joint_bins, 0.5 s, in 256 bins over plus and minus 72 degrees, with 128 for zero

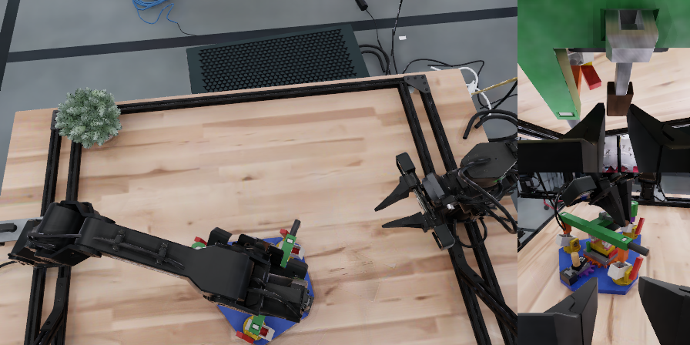R joints 13 12 17 -24 0 0, -45 -235 186, -19 92 -34, 98 20 0, 29. L joints -19 126 114 -68 -38 101, -61 -12 134, 53 -30 -79, 48 88 0, 13. Camera -247 8 884, 41 -3 -91, -10 -99 -2

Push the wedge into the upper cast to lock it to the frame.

128 128 128 128 128 128 92 127 128 129 126 128 127 0
